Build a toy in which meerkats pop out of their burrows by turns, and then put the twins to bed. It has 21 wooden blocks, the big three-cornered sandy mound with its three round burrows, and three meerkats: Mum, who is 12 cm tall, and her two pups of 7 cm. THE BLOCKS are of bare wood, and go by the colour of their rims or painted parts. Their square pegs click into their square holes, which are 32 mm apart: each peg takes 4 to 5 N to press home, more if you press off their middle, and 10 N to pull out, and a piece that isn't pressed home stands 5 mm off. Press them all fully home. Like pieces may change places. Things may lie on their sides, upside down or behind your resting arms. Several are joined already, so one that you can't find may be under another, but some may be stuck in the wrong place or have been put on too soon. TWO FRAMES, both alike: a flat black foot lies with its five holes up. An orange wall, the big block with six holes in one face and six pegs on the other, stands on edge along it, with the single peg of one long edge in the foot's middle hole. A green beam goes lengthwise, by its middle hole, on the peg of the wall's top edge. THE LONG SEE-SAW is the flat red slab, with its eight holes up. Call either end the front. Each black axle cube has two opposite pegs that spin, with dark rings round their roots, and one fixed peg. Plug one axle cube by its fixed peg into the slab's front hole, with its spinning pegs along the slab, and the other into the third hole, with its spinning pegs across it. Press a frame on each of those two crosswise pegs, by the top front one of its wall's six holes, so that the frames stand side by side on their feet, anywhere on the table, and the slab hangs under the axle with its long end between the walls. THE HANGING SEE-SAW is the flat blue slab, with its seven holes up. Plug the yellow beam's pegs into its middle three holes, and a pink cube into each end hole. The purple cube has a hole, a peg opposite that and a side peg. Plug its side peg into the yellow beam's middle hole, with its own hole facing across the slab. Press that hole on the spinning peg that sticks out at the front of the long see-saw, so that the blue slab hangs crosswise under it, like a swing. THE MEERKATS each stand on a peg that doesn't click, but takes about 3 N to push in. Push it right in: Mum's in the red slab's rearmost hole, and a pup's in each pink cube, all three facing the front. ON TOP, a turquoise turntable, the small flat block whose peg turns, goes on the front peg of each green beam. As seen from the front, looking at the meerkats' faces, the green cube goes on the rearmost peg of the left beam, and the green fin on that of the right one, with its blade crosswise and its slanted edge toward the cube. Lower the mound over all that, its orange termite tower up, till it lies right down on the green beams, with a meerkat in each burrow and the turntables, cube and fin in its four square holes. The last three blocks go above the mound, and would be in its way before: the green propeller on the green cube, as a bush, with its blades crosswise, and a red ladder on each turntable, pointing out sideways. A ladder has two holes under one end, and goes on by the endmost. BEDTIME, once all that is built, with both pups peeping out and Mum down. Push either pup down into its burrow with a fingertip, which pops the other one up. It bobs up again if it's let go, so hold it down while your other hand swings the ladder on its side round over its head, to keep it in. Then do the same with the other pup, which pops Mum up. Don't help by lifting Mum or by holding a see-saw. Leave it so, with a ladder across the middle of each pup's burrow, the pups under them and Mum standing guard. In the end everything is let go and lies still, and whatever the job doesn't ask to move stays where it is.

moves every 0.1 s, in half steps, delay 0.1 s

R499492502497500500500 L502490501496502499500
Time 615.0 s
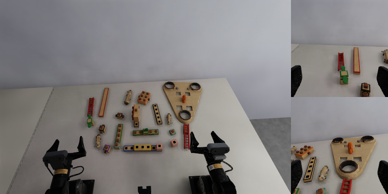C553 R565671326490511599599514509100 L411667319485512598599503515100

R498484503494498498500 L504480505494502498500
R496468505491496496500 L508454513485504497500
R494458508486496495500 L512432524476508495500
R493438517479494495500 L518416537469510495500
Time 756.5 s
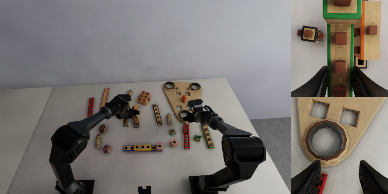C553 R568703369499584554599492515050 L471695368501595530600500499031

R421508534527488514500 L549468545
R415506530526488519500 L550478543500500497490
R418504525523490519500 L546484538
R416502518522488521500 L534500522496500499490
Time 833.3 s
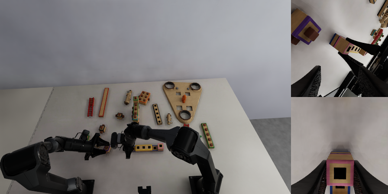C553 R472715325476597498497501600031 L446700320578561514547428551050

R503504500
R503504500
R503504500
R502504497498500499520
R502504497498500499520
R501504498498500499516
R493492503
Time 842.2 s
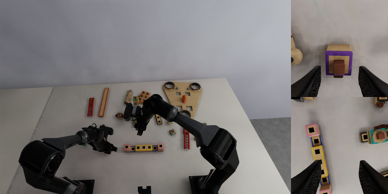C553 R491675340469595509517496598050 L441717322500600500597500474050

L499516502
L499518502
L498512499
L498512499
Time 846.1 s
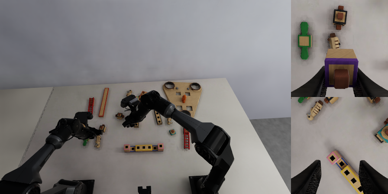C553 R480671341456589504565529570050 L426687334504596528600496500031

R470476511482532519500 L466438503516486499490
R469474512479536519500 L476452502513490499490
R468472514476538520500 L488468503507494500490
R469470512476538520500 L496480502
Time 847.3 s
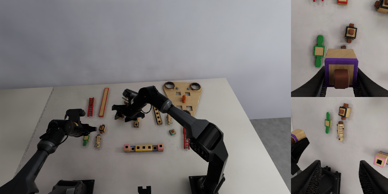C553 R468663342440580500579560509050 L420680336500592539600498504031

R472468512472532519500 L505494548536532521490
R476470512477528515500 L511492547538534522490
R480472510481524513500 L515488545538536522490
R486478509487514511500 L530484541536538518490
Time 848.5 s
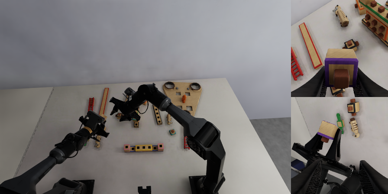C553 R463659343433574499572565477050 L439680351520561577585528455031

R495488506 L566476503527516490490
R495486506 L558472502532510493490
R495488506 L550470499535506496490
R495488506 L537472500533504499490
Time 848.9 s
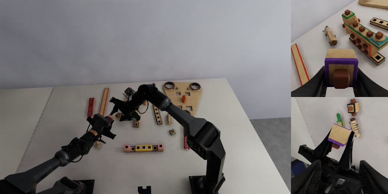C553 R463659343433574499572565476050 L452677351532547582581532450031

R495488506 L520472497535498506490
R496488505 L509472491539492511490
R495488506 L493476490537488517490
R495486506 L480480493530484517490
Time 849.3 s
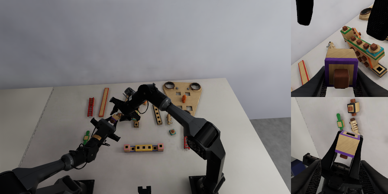C553 R463659343433574499572565476050 L457675349533533588578542455031

R495486506 L476482495523484512490
R496486505 L481486496517488510490
R496488505 L484488496513490509490
R496488505 L484490496513490509490
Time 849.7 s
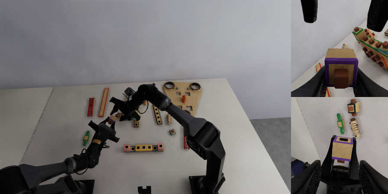C553 R463658343432574499572565476050 L454673348524523594577555467031

R496488505 L482492494512490511490
R496488505 L488492496508492506490
R496488505 L493492500506496502490
R496488505 L497494500
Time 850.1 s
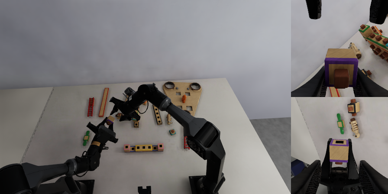C553 R463658343432574499572565476050 L451672347518519596574562474031

R498488506 L499496502
R498490506 L502494501
R499492504 L502494501
R498494503 L502494501
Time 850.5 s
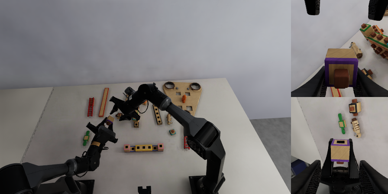C553 R462658344432573499571566476050 L451672347518519597574562474031

R499494502 L502494501
R499494502 L502494501
R499494502 L502494501
R499494502 L502494501
R499494502 L502496501
R499494502
R499494502
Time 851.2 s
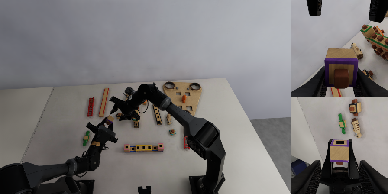C553 R462658344432573499571566476050 L451672347518518597574562475031

R499494502
R499494502
R499496502
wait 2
R493506500501500496500
R485514497499500492500
R479528495498500489500
R478538489495498487500
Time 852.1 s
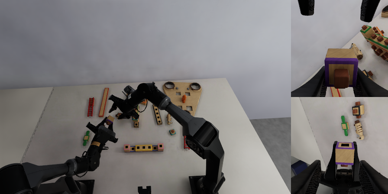C553 R461657345431573501570567476050 L451672347518518597574562475031

R481540486494498488500
R489530487495498489500
R494526488496498492500
R494524491497498493500
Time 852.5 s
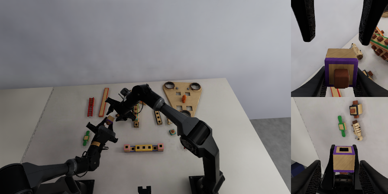C553 R457661345434575500573564475050 L451672347518518597574562475031

R491524491499498494500
R491524491
R489522495
R489524495
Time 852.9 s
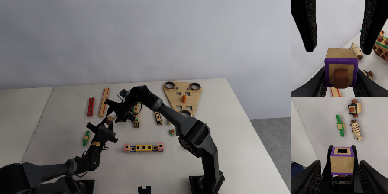C553 R456663344434576499573563475050 L451672347518518597574562475031

R491522496
R495518496
R498514496
R501512496
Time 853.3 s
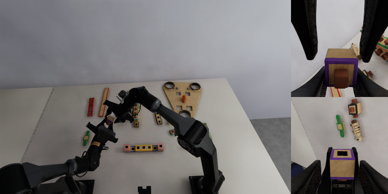C553 R455665344435576499573563475050 L451672347518518597574562475031

R501510496
R501510496
R501510496
R501512496
R501510496
R501512496
R501510496
R501510496
R501512496
R501512496
R497516493
R495520489
R495520489
R499518492
R500514493
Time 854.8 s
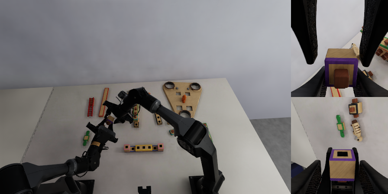C553 R454665344434575499573563475050 L451672347518518597574562475031

R502514494
R502514494
R502514494
R502514494
R502512494
R501510496
R500506497
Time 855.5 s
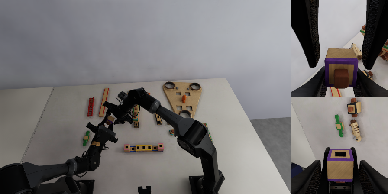C553 R454666343435576499574563475050 L451672347518518597574562475031

R501506498
R501506498
R501506498
R500506497
R500506497
R500506497
R501504498
R501504498
R501504498
R501504498
R501504498498498499460
R500504500498498499460
R500502500498498499466
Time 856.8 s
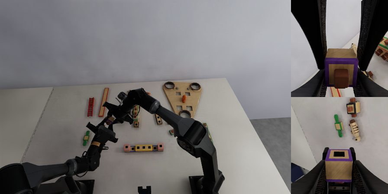C553 R454667343435576499574562475033 L451672347518518597574562475031

R501504498498498499470
R501504498498498499470
R501502498498498499471
R501504498
R501504498
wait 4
R501504498
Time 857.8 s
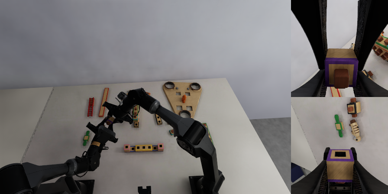C553 R454666343435576499574562476031 L451672347518518597574562475031

R502502497
R501502496
R501502496
R501502496
R502502497
R502502497
R502502497 L500500500500500500516
R501502496 L500500500500500500516
L500500500500500500513
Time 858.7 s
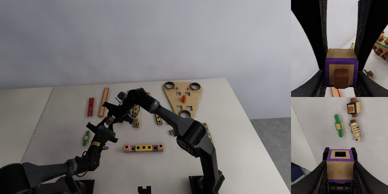C553 R454667343436577498575562476031 L451671347518517597574562475039

hold
R500494500
R500494500
R500494500
R500494500
R500494500
R500494500
R500494500
R500494500
R500494500
R500494500 L499500487
R500494500 L498498479
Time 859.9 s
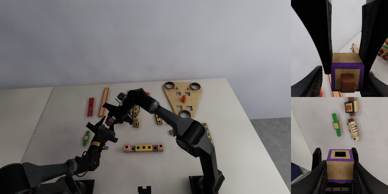C553 R454668343436577497575561476031 L451671347518517597574562475046

R500494500 L494494464
R499494502 L485494452
R500496503 L473488451499494504500
R500496503 L464480457501490506500
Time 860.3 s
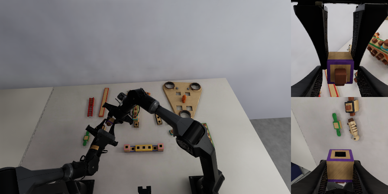C553 R454668342436577497575561476031 L452670341520517596575561473046

L452468471501486506500
L442462481501484506500
R512514494503498492490 L437450492502484501500
R523532485503496485490 L437438499502484497500
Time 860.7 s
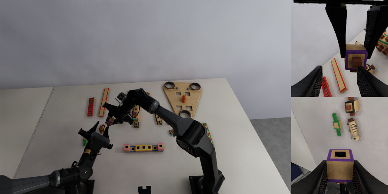C553 R454668342436577497575561476031 L445664336514517598575562479046

R524532488503496485490 L453450503501488498500
R530542482504494481490 L461450506504490495500
R538548478505494476490 L463442510506492492500
R546556474505492472490 L459430512508490489500
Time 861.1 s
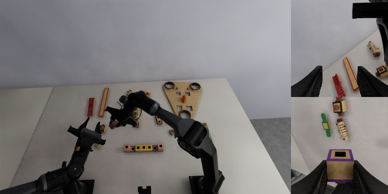C553 R458673340443582496581555478031 L437655337506514599579560487046

R533540482505494479490 L473452507506494492500
R540538482504492478490 L475452514507494493500
R548542478504492474490 L472446522511492491500
R560552472505490469490 L467430528515490489500
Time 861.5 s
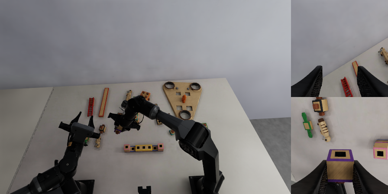C553 R464680336453588496587546482031 L431645340500509600583556495046

R544540480505492476490 L482448519511494491500
R548538481503492475490 L475450521511494491500
R557540479504490474490 L467450528512492494500
R565544475505488469490 L462446532512490494500
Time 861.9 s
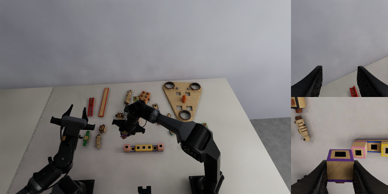C553 R471687333465594496593534487031 L425635343493501600587550505046

R573546474506486467490 L468456531508492496500
R576544473506486465490 L469464527505492496500
R571538477506488467490 L474474523504494498500
R568536480507488470490 L485488514
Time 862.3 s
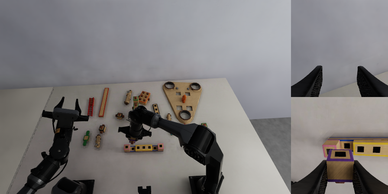C553 R482694328481598497598519495031 L419627348487496599588546513046

R560532484506490475490 L497498508
R554528487505490476490 L502502504
R546522491504492481490 L504504505
R537518492504494484490 L504504505
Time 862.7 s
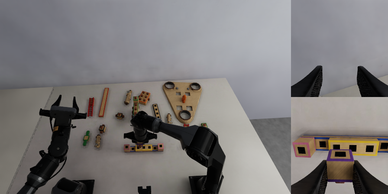C553 R490698326492600498600508501031 L417626349486494599588546515046

R528512495504496488490 L505504504
R517514497501498491490 L505504504
R512516501502498494490 L505502504
R509518501 L502502504
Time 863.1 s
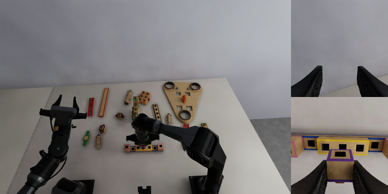C553 R494700324498600499600502504031 L417626349486494599588546515046

R508522503 L502504504
R505524504 L502504504
R505524504 L503504502
R505520504 L503504502
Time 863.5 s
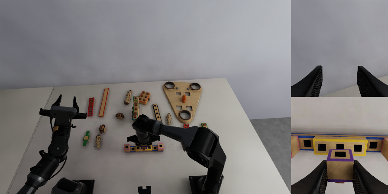C553 R495702324498600499600502504031 L417626349486494599588546515046

R505516504 L503504502
R505514504 L503504502
R505514504 L502504504
R505514504 L502504504
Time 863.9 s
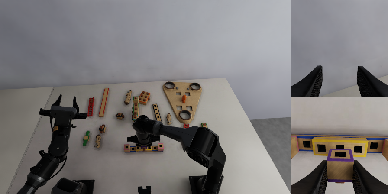C553 R495703324498600499600502504031 L417626349486494599588546515046

R505512504 L503504502
R505512504 L503504502
R503510502 L502504504
R502508501 L500504503
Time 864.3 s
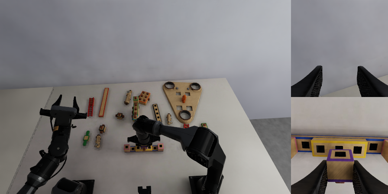C553 R495703324499600500600501504031 L417626349486495599588546515046

R502508501 L500504503
R502506501 L503502502
L503502502
L502502501
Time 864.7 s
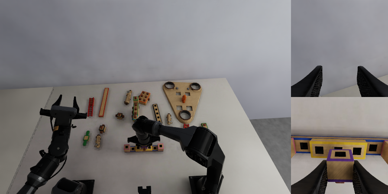C553 R496704324500600500600500504031 L417626349486495599588546515046

L500502503
L500504503
R497504500 L502504501
R496506502501502498490 L503504502
R493508503 L503504502
R492506504
R492502504
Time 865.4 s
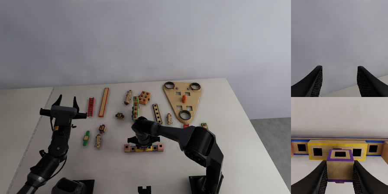C553 R496706324502600500600498504031 L417626349486495599588546515046

R492498504
R492494504
R492494504
R494494505
R495494504
R495496504
R495496504
R495496504
R495494504
R495496504
R495496504
R495496504
R495496504
R496496502
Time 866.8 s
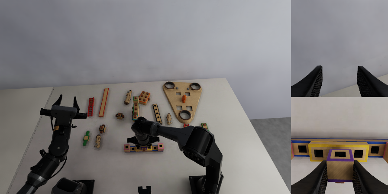C553 R495707324501600500600499503031 L417626349486495599587546514046

R496496502
R498496503
R498496503
R499496502
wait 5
R499500502
R498502503
R499506502
R497508500
R497510500
R500512500
R501510498
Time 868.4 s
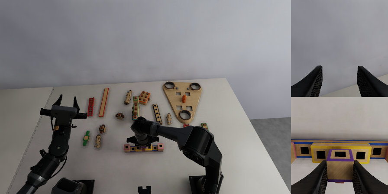C553 R494707325501600501600499503031 L417626349486495599587546514046

R501508498
R501508498
R501508498
R501508498
R501508498
R501508498
R501506498
R501506498
R501508498
R501506498
R501506498
R501506498
R508506496500500497490
R514504491497500493490
R517504490497500493490
R518504488496500492490
R513500492497500493490
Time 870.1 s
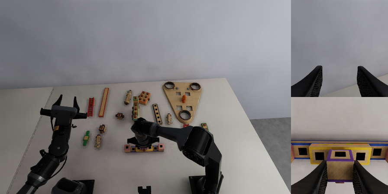C553 R495708324502600500600498504031 L417626349486495599587546514046

R511498495
R509496494
R511496495
R504496498498502499490
R499496502499502502490
R495496504500502503490
R493496503
R493496503
R495496504
R496496502
R496496502
R496496502
R496496502
R495496504
R494496501
R494496501
R496496502
R496496502
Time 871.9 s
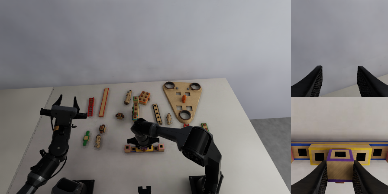C553 R495708324503600501600497503031 L417626349486495599587546514046

R497496500
R496496499
R502504497
R506514495
R510522493497500498490
R513528489495500494490
R514526488495500494490
R517530487493500493490
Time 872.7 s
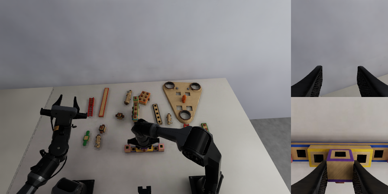C553 R495710324502600501600498503031 L417626349486495599587546514046

R517528487493500493490
R517528487493500493490
R507512493497500498490
R500498500500500503490
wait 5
